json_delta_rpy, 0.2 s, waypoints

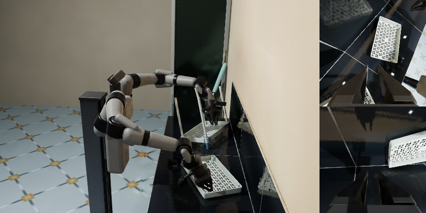R 542 -355 119, 48 17 -86, -15 98 10, 25. L 561 143 215, 21 -57 -79, -79 -58 21, 25. Base. Camera 500 -1552 925, -14 93 -34, 99 15 0

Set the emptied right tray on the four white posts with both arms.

{"right": {"position": {"x": -2.0, "y": 18.5, "z": -6.1}, "rotation": {"roll": -0.3, "pitch": 0.8, "yaw": 4.5}}, "left": {"position": {"x": -29.2, "y": -39.3, "z": -14.7}, "rotation": {"roll": 7.9, "pitch": 1.4, "yaw": -1.0}, "grip": 0.27}}
